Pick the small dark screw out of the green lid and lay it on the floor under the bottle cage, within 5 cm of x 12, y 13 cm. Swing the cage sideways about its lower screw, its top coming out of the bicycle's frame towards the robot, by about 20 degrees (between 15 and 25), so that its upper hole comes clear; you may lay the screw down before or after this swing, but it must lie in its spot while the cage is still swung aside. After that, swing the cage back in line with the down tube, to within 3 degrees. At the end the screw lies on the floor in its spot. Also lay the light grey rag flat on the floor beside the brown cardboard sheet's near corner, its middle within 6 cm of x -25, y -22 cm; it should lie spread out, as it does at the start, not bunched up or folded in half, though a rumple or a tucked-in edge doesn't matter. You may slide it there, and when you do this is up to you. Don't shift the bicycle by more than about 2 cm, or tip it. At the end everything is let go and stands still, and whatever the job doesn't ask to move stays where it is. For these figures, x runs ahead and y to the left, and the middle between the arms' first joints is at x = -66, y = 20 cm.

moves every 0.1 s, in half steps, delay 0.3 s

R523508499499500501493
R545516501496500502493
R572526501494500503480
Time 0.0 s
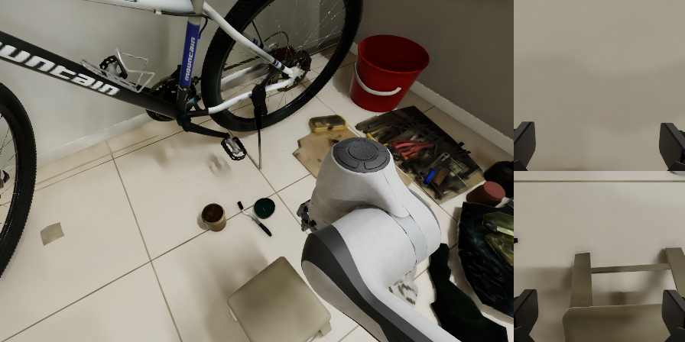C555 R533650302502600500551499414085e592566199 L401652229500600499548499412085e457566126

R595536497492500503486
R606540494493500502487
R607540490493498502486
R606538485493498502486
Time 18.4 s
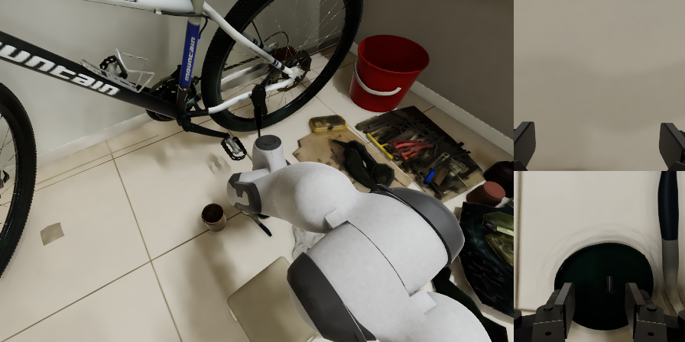C555 R507714365501600500420501440036e534582273 L401652229500600499548499412085e457566126

R503494494
R503496494
R503496494
R503496494
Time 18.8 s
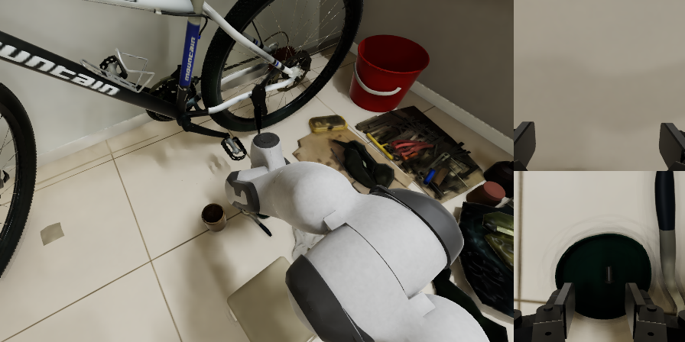C555 R506713365501600500420501440036e534582273 L401652229500600499548499412085e457566126

R503496494
R503496494
R503498494
R503500494
R504502496
R503502497
hold
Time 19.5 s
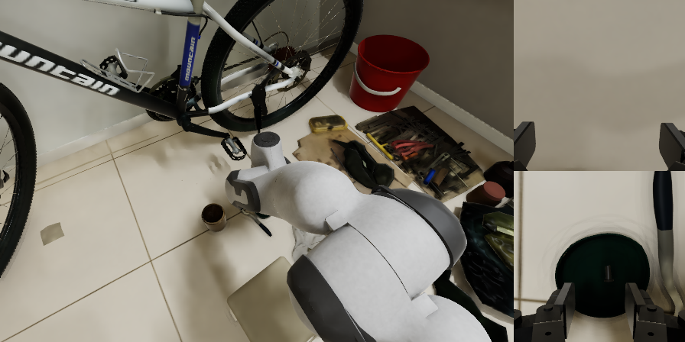C555 R506712365500600500420500441036e534582273 L401652229500600499548499412085e457566126

hold
hold
hold
R496508499501498501495
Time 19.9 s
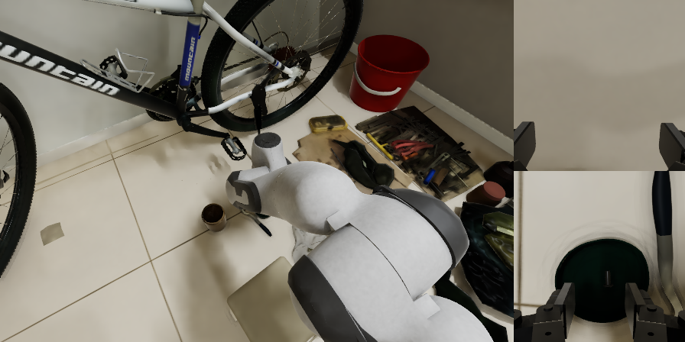C555 R507712364501600500419500441036e534581273 L401652229500600499548499412085e457566126

R494518497501498501495
R493526496501498501490
R493532496501498501495
R496536499
R499542504
R499544510
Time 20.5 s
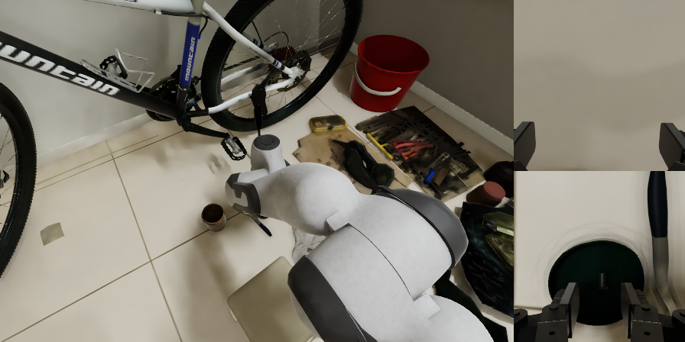C555 R506714363500600500420500440026e534582273 L401652229500600499548499412085e457566126

R499546513
R499546516
R499544516
R496540516
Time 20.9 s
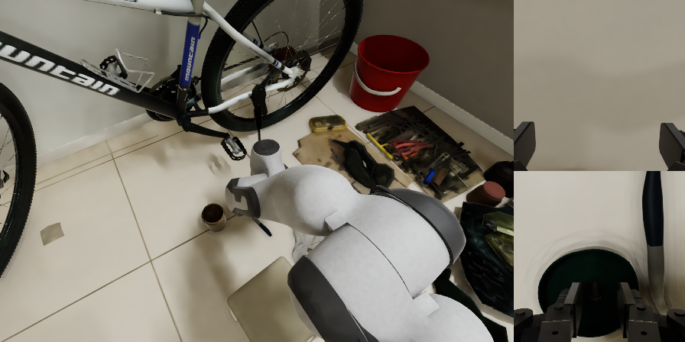C555 R506717361500600500420500440026e534582273 L401652229500600499548499412085e457566126

R495534517
R494528516500500503474
R492526517500500503474
R494524519500500503476
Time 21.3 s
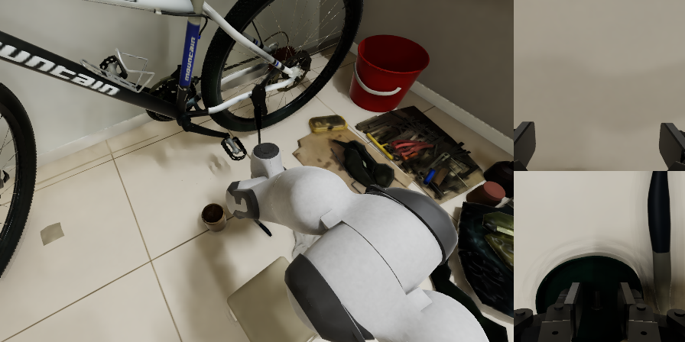C555 R506720361501600500420501440026e533583274 L401652229500600499548499412085e457566126

R494524519500500503490
R494524519
R492522517
R492518517
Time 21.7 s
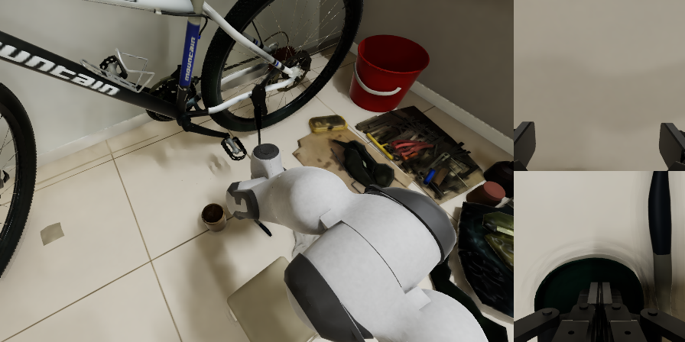C555 R506720361501600500420500440001e533584275 L401652229500600499548499412085e457566126

R495516512
R497514506
R499514501
R501514499
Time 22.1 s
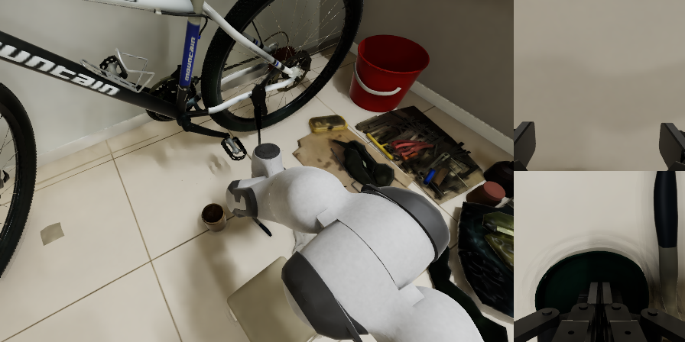C555 R505721363499600500420500440001e532585275 L401652229500600499548499412085e457566126

R501502499
R501492499
R501470499
R503450497
R503428497
R504408493
R505416488
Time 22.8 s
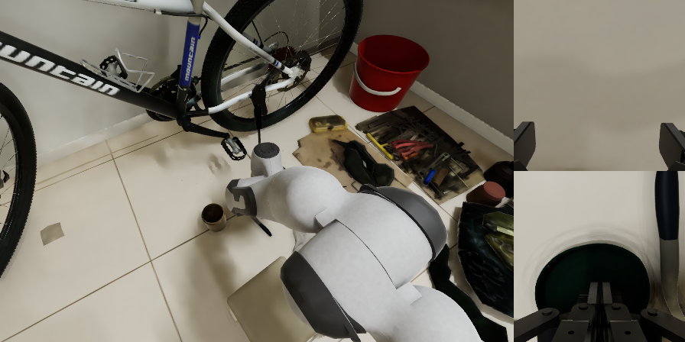C555 R505721364499600501420499440001e532585275 L401652229500600499548499412085e457566126

R506430484
R510450480
R513466480
R515472478498500493499
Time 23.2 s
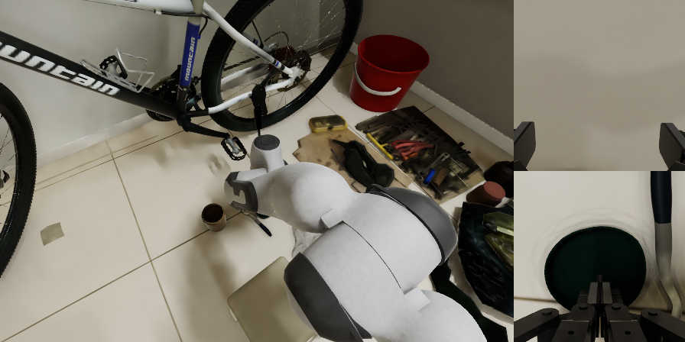C555 R504713366497600501420498440001e533583274 L401652229500600499548499412085e457566126

R516474479498500493499
R512474481
R509478481
R508484485
